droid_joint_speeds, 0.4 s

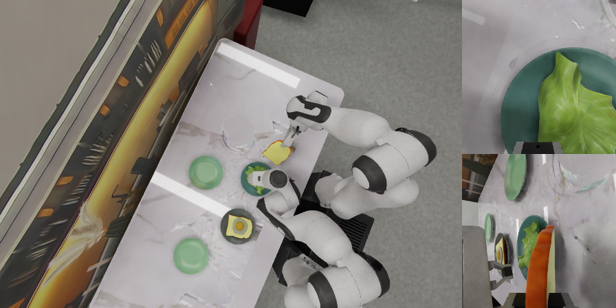R joints -29 6 -10 -151 52 112 -24, 320 -323 141, 15 80 -58, -10 -57 -82, 10. L joints -73 18 22 -140 -17 156 -101, 319 -140 95, 0 0 -100, 94 34 0, 0. Camera 483 -63 1361, 4 -9 -99, -92 -40 0

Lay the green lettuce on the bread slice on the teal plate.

[0.02, 0.00, -0.02, 0.00, 0.00, 0.00, 0.00, 0.86, 0.00, 0.00, 0.00, 0.00, 0.01, 0.00, -0.01, 1.00]
